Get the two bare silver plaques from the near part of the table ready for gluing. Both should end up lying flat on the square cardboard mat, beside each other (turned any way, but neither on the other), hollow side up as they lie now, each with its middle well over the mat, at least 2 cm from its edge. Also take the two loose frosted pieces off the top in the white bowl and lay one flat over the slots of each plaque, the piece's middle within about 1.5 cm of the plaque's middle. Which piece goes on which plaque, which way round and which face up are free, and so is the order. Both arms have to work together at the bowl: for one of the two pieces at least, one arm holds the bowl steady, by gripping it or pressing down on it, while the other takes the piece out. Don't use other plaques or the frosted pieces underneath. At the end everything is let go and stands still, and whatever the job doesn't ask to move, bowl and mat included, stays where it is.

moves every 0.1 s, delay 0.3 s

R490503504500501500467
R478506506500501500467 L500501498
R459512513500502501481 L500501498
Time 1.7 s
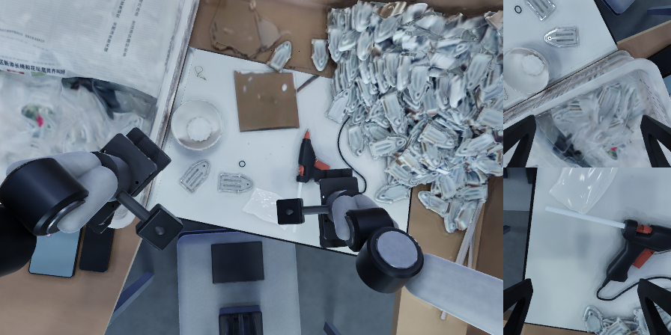C584 R543668246499600499495501600089e602581198 L459635258502600502431503428089e399578187

R447517518500503501500
R437520521501503501500e457540552
R433519521501503501500e449537548
R435518520500502501500
R437517519501502501500
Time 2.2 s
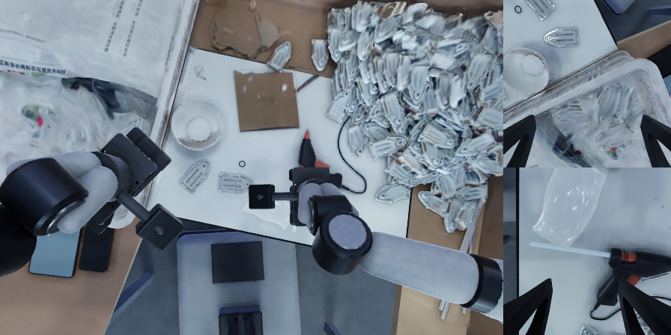C584 R532673251500600499501501600056e595592210 L459635258502600502431503428089e399578187

R448517516501503501500
R457516512501502501500
R475518506
R489521502
R497514500
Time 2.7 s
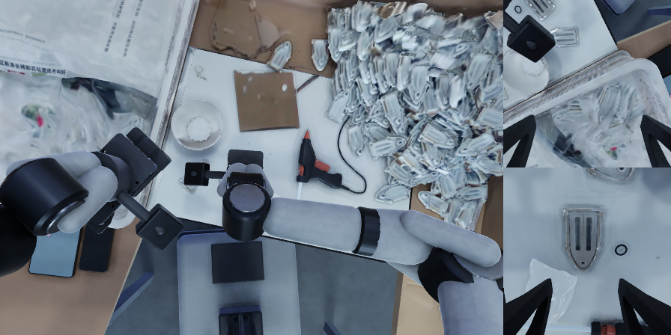C584 R501683261500600499508501600056e569609228 L459635258502600502431503428089e399578187

R498506500
R496500500
R497499500
R498499500
R498500500
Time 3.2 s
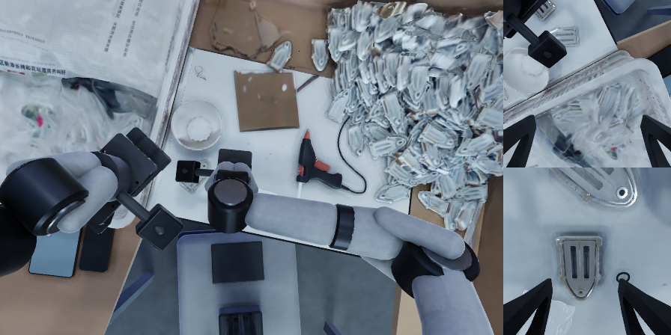C584 R498690262500600499510501599056e563614228 L459635258502600502431503428089e399578187

R498500500
R498499500
hold
hold
hold
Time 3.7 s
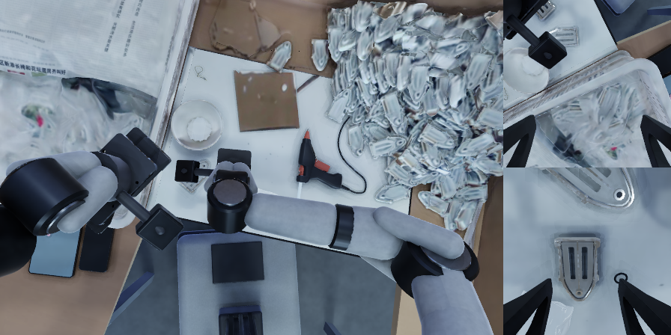C584 R497690262500600500510500600056e563614228 L459635258502600502431503428089e399578187

R500506498
R500512495
R499516493
R500518493
R501515496
R501513498
R501509499
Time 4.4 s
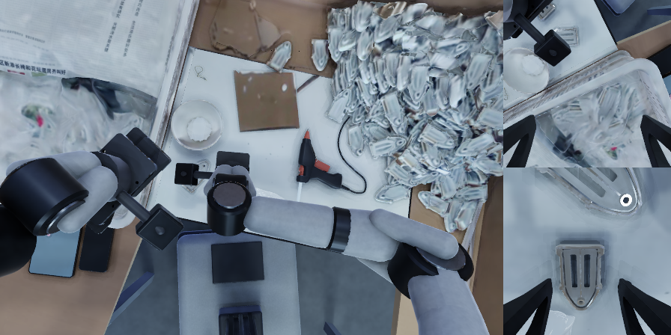C584 R497692262500600501509499600056e563616228 L459635258502600502431503428089e399578187

R501505498
R501502499
Re499496502
R501501499e499496502
R501501497
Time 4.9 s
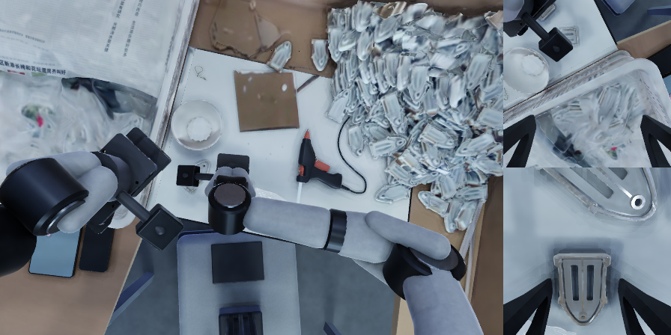C584 R497697261500600501509500600056e562619227 L459635258502600502431503428089e399578187

hold
hold
hold
R500500499499500500471
R500500500500500500471
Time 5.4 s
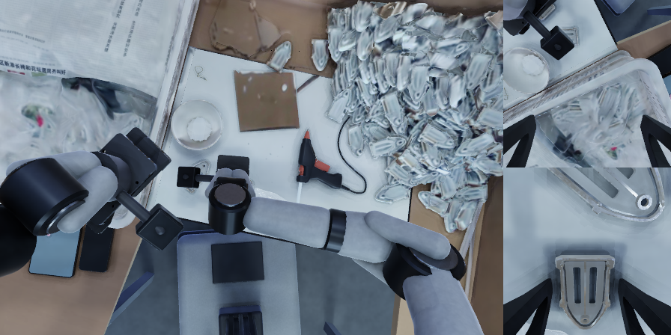C584 R497698260500600501509499600056e562619227 L459635258502600502431503428089e399578187

R501500501500500499483
R500501500500500500490
R500500500500500500490
R501501499500500500490
R500490500500502500490
